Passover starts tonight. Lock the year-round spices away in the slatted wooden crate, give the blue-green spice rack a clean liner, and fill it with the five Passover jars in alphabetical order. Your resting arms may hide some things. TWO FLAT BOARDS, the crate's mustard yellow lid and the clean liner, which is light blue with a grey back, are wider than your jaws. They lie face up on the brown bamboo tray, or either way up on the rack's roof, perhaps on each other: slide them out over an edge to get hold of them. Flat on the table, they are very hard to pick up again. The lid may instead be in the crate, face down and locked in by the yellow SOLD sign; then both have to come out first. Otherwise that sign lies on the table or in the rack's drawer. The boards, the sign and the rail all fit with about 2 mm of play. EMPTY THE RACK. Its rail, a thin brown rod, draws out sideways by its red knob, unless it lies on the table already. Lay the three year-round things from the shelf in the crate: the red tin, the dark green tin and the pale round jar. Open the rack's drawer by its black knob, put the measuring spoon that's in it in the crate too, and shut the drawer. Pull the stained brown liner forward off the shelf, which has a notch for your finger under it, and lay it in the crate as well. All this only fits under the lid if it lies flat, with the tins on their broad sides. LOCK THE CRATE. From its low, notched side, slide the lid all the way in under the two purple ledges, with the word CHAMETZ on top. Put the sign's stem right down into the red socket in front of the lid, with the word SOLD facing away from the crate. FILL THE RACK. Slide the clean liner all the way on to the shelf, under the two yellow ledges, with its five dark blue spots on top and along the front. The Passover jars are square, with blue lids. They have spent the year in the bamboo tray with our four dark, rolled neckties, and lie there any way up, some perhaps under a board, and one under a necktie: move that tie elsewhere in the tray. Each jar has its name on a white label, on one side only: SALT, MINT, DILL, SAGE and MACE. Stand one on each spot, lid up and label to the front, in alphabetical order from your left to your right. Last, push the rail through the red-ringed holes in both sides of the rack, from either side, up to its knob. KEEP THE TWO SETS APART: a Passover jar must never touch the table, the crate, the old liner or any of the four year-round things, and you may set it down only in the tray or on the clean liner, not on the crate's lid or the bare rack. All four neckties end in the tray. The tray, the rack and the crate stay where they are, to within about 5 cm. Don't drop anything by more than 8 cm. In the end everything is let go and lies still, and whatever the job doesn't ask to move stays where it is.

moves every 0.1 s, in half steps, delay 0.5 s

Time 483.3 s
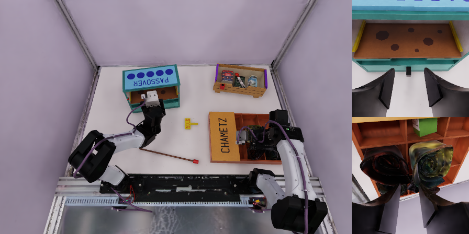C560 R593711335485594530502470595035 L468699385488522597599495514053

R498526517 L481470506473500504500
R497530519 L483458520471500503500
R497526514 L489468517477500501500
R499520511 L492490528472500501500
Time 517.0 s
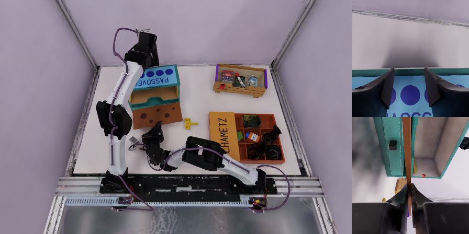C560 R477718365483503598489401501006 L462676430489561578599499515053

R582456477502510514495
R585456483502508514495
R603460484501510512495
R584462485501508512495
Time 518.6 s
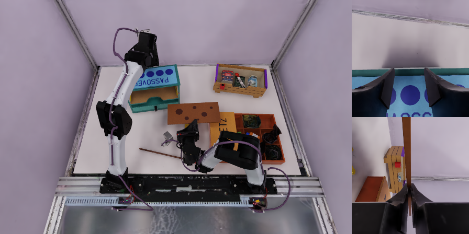C560 R522705363497503600494400503006 L462676430489561578599499515053

R573486520501502507495
R567488523503500508495
R580488532501500507495
R569490522501500507495
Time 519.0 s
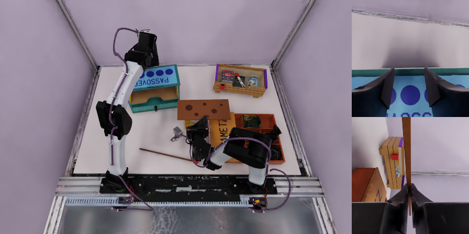C560 R534703367500503600495400503006 L462676430489561578599499515053

R564488524501500507495
R558490528501498507495
R570496539
R560500527
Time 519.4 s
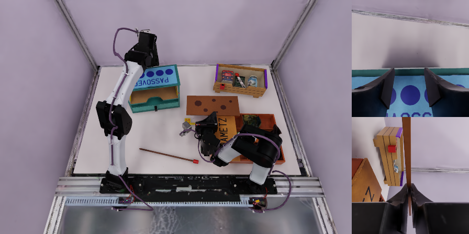C560 R545702373504503600496400504006 L462676430489561578599499515053

R555502529499498502495
R548502534499496502495
R556502545499496502495
R550500535
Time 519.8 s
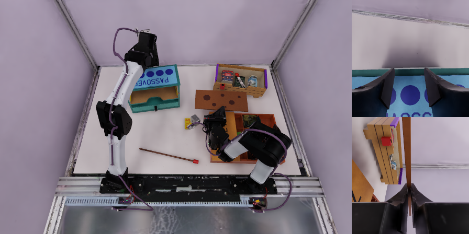C560 R556700380508502600498400502006 L462676430489561578599499515053

R541500544499498502495
R530504551497496501495
R538506565
R540508550
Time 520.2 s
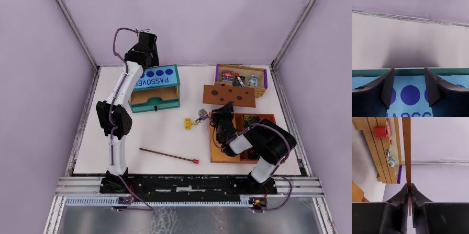C560 R566700386510503599498400503006 L462676430489561578599499515053

R531510552496498500495
R522510558497496501495
R526508576497498501495
R524508558
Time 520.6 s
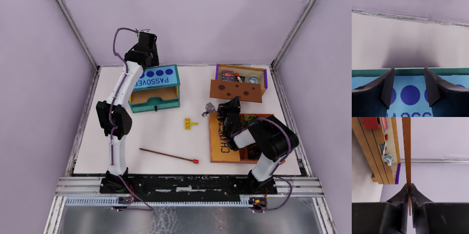C560 R574699394513502599499400502006 L462676430489561578599499515053

R522510558
R515510562497498501495
R516512574499500502495
R516510560
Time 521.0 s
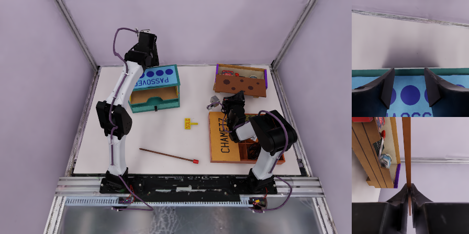C560 R580700404514503599499400503006 L462676430489561578599499515053

R514516548496500503495
R508518536495500502495
R507518535495500502495
R507518531
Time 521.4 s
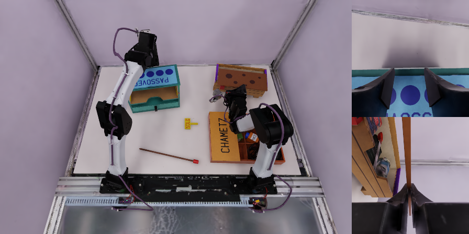C560 R584701415516503599499400503006 L462676430489561578599499515053

R506516523
R507512517496500503495
R506508514
R504504513
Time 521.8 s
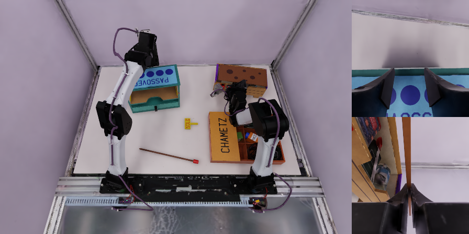C560 R586704423517504599499400505006 L462676430489561578599499515053

R503504515498500504495
R503506515
R504506509
R503504504
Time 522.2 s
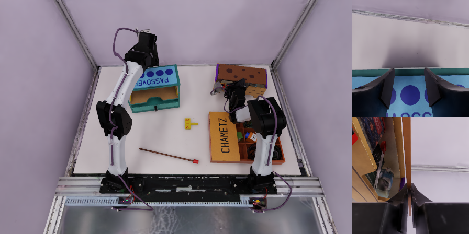C560 R587707426517507598499400507006 L462676430489561578599499515053

hold
hold
hold
hold
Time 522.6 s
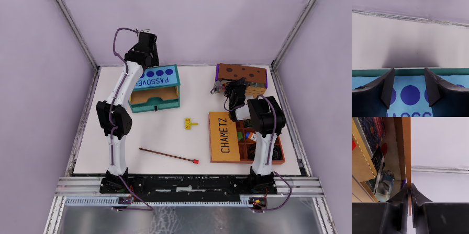C560 R587707429517507598499400508006 L462676430489561578599499515053

hold
R501496498
R501496498
R501496498
R501496498
R501496498
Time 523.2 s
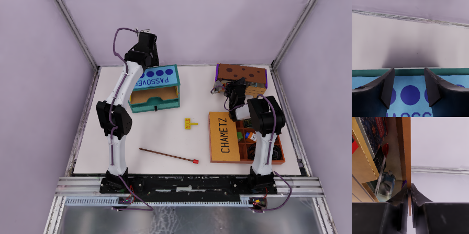C560 R587708429517508598499400508006 L462676430489561578599499515053

R501496498
R501496498
R501496498
R501496498
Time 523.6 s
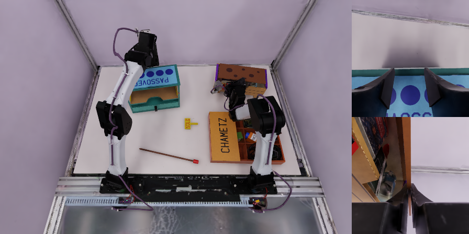C560 R587708429517508598500400508006 L462676430489561578599499515053

R501496498
R501496498
R501496498
R501496498
R501496498
R501496498
R501496498
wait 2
R497502494
R495506488
R495514488
R495514493
R494512499
R493516501506500501495
R493524501
R493536501
R494546503
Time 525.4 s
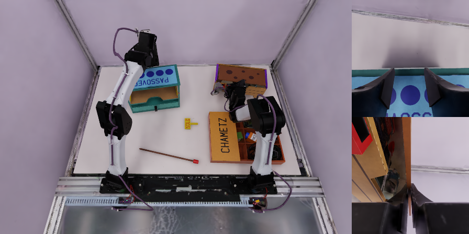C560 R588711427517511598500401511006 L462676430489561578599499515053

R494550503
R494542503
R494530503
R494522503
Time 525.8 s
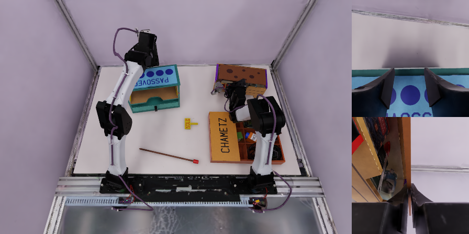C560 R588709428517507598501400507006 L462676430489561578599499515053

R494520503
R495520502
R494512503
R494500503
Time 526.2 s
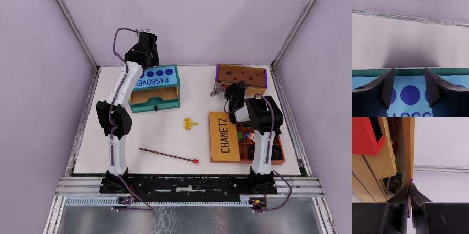C560 R588713428517509598500400509006 L462676430489561578599499515053

R496500503
hold
hold
hold
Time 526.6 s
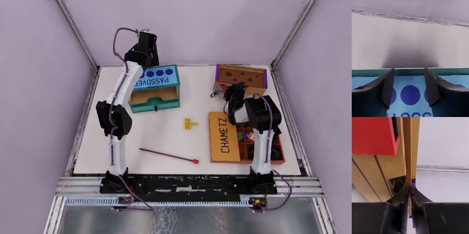C560 R588715428517508598501400508006 L462676430489561578599499515053

R499504502 L500510500497500501500
R500508500 L502522501496500500500
R500508500497500501514 L502532501494500499500
R500506500497500501509 L502542501491500500500
R496504478497500501507 L502540501491500500500
R491504457 L503532504494500499500
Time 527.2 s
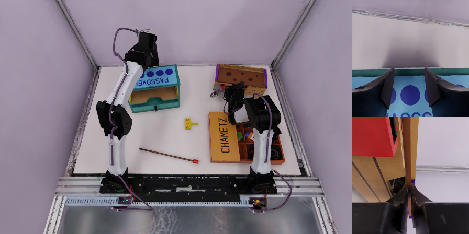C560 R588715428517507598501400507006 L462676430489561578599499515053

R489504438 L503530504
R488496424 L503530504
R491454426501500503500 L504530497492502498500
R495430427495500504500 L506530492492502498500
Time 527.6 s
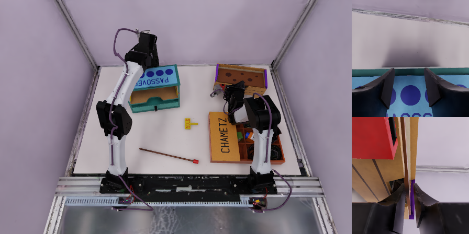C560 R588715428517507598501400507015 L462678430489562578599499515053

R498422438495502504500 L506526488492502498500
R499440436478498507500 L507522481490500497500
R497482427460494508500 L509510478493500496500
R497528415436490510540 L509504469491500495500
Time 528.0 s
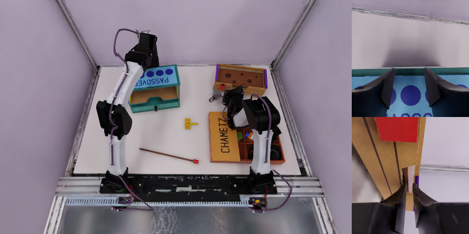C560 R585718420515510598500401510014 L462678430489562577599500515053

R492548410427488510540 L508504459488500496500
R490568407422484511531 L510504446486500497500
R488586401418484511505 L510504438484502496500
R487594399415482512500 L513506430481502497500
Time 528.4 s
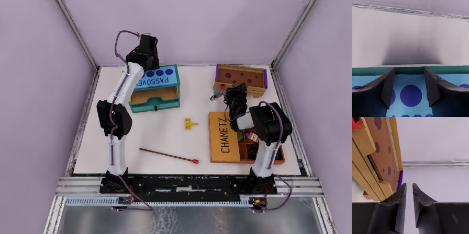C560 R584700413514507599504400506014 L462681429489565575599500515053

R486588396417482513500 L514508429481502497500
R486574396421482513500 L512510441483502498500
R490566393423484514500 L510508454485502499500
R493566388423486514500 L507508465488502498500
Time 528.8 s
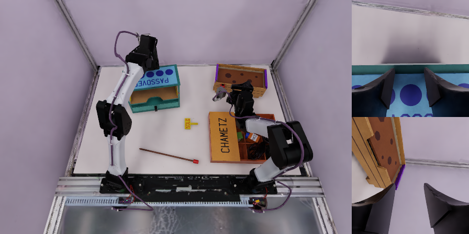C560 R583696403508528596509404527055 L462681427489565575599499516053

R494568385423486514500 L507508470489502499500
R493568379423486514500 L507508470489502499500
R493566375424486517500 L506508471489502499500
R491560374424486517500 L505508473489502499500
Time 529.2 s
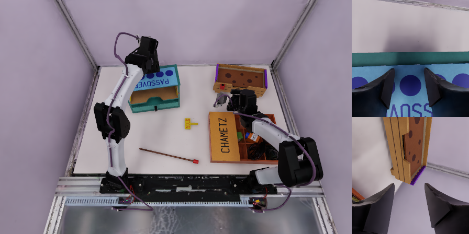C560 R580701393498554584510416554056 L463681422489568572599499515053

R490556371426486518500 L504508479491502500500
R488556370426484518500 L503508486
R489560368426484518500 L502506492
R489564368426484516500 L501506494
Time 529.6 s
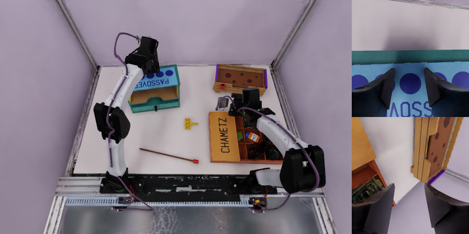C560 R579705383490574566510435575056 L463681421489569571599499515053

R487564376429484515500 L502506496
R487556385436484514500 L502506496
R490548398446486513500 L501506498
R491538410453488512500 L501506498
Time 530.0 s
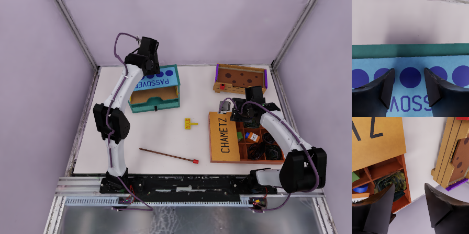C560 R578708372481587546510455589056 L463681418490571570599499515053

R493534418459490510500 L501506498
R493532422460492511500 L501506498
R496528426463492510500 L501506498
R495526427464494508500 L501506498
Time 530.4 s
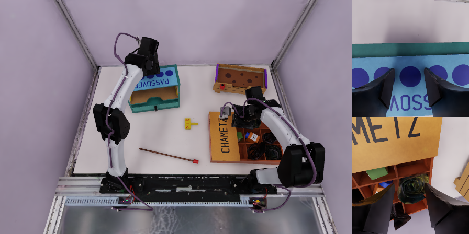C560 R577715363476594525507476597056 L463681418490571570599499515053

R493526427464494508500 L501504498
R494524429466494509500 L501504498
R494520434469494509500 L501506498
R495518436471496508500 L501504498
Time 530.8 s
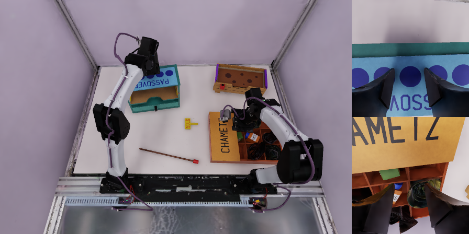C560 R576717359473595516505484599056 L463681418490571570599499515053

R495516439474496507500 L501504498
R496514442474496507500 L501504498
R496514442474496507500 L501504498
R496514442474498507500 L501504498
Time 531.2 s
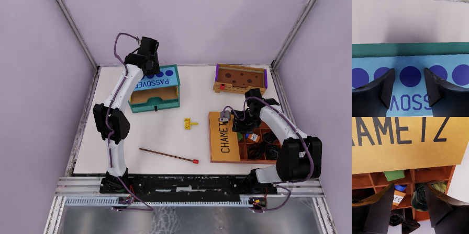C560 R576719357472595512503488599056 L463681418490571570599499515053

R497514445475498505500 L501504498
R498512452478498504500 L501504498
R499510459483498502500 L501504498
R500510469487500500500
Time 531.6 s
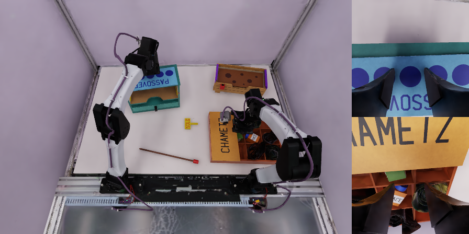C560 R576719357471595511503489599056 L463681418490571570599499515053

R502506479492500498500
R502502492
hold
hold
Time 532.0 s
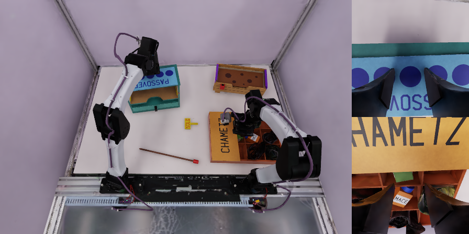C560 R575720352468595504502497600056 L463681418490571570599499515053

hold
hold
hold
hold
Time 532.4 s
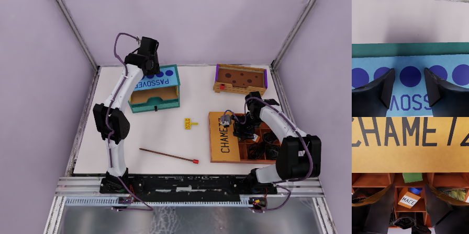C560 R575720349468595500502501600056 L463681418490571570599499515053

hold
L499492506504498500500
L496480512511496501500
L494478524511496501500
L490476537511496501500
L488476550511496501500
L484476566512494502500
L480482569517494502500
L478488565517494502500
L475498552517492502500
L473508552517492502500
L473508552517492502500
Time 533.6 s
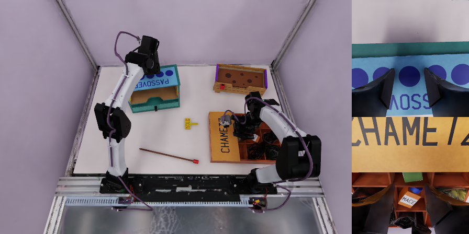C560 R576720349469595500502501600056 L464681419491573568599500514053

L472508549515492501500
L473508544512490502500
L472508542512490502500
L475508532512490502500
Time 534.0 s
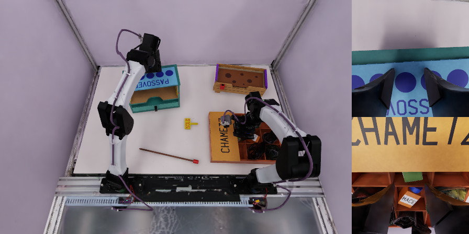C560 R576720349469595500502501600056 L465681422492572568599499513053

L477510522512490502500
L478510511511490501500
L480510503508490502500
L478512502505490503500
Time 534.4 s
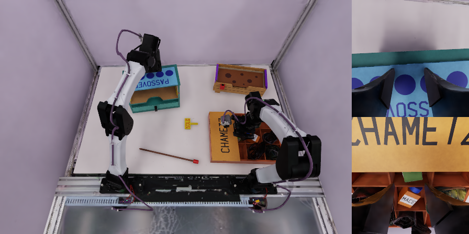C560 R576720349469595500502501600056 L465681422492571570599499512053

L479512498503490504500
L480514492500490504500
L481514485500490504500
L482514482497490505500
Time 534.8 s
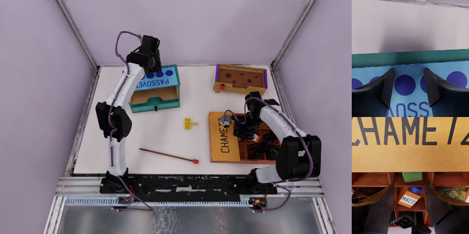C560 R576720349469595500502501600056 L465681422493568573599497512053

L482514477497490505500
L482514477495490504500
L482514479495490504500
L482514486496490503500
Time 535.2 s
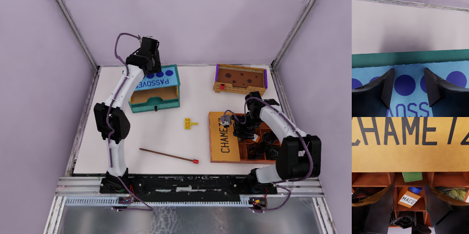C560 R576720349469595500502501600056 L465681422493566574599497512053

L482512491496490503500
L483512494496490503500
L482512495496490503500
L482512495496490503500
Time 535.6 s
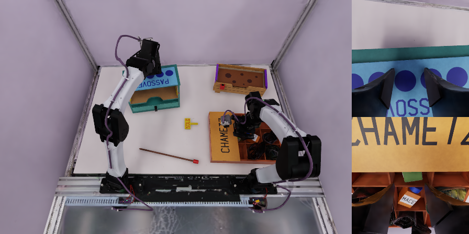C560 R576720349469595500502501600056 L465681419492566575599498513053

L482512495496490503500
L482512495496490503500
L482512495496490503500
L481502497495490502500
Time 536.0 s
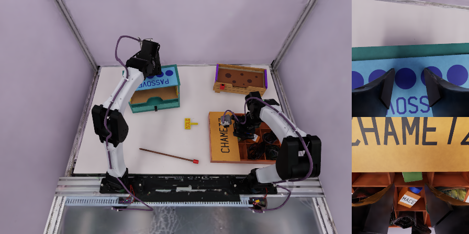C560 R576720349469595500502501600056 L465681419492566575599498513053

L479490501495490502500
L478480507495490502500
L480472521497490501500
L479470545506490501500
L476472560512490499500
L477472558516490499500
L474474563519490498500
L470476566521490499500
L468476567521490499500
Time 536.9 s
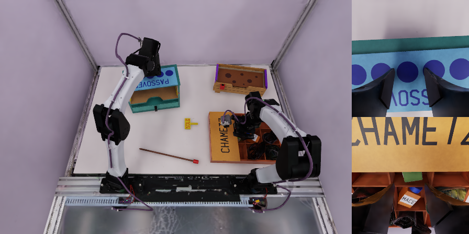C560 R576720349469595500502501600056 L465681416491573567599501512053

L468482562521490499500
L468488553518490500500
L470492550517490502500
L470498550517488502500
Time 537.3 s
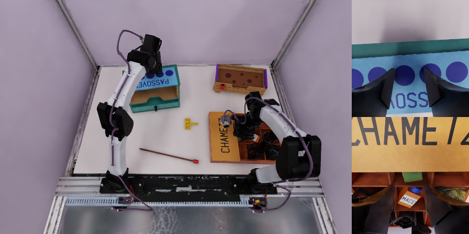C560 R576720349469595500502501600056 L466681419492574567599500512053

L470504550517490502500
L470508550515490501500
L469508547515488501500
L468508544512488502500
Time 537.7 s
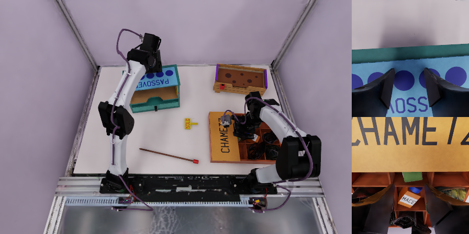C560 R576720349469595500502501600056 L466681421493574567599499511053

L468508544512488502500
L468508544512488502500
L469508543512488502500
L469508543512488502500
L467508542512488502500
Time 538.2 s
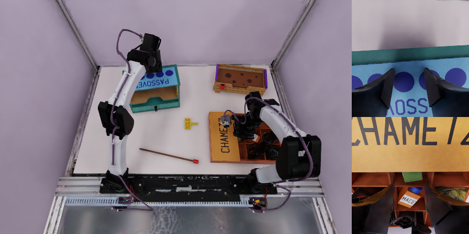C560 R576720349469595500502501600056 L466681421493573568599499511053

L467508542512488502500
L471498534512488502500
L474486525512488502500
L476476517512488502500
L478466509512490502500
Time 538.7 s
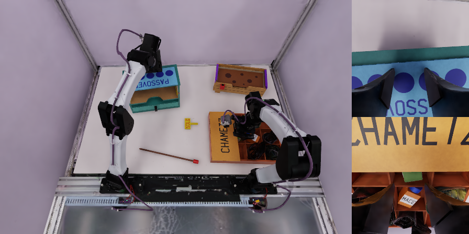C560 R576720349469595500502501600056 L466681421493573568599499511053

L477458501514490503500
L475450496514488503500
L474450493514488503500
L478448500515488501500
L478448509518488500500
L477448513520488501500
L478448516520490501500
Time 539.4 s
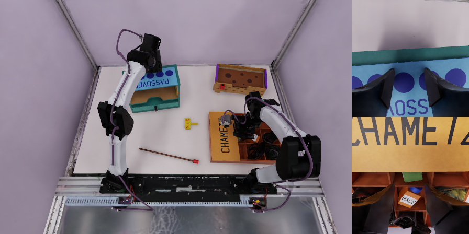C560 R576720349469595500502501600056 L466681421493573568599499511053

L478448516520490501500
L476450524521488502500
L475452532524488501500
L478452534522490500500
